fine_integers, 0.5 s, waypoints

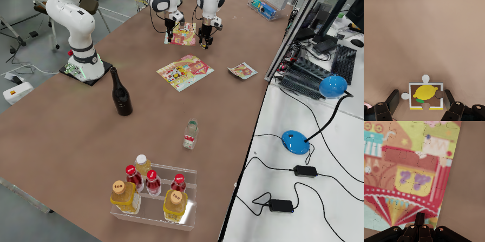R 238 18 16, -2 0 -100, 58 -81 -1, 0. L 478 104 6, -1 1 -100, 85 -53 -2, 73. Camera 851 -1140 873, -20 53 -82, 90 44 6
23825,1777,1645,-29831,-9533,250,4,47820,10438,644,-27333,-15137,40,7285

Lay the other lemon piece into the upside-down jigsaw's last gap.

23808,1326,554,-29783,-9687,70,24,47840,10413,615,-27318,-15218,89,6834
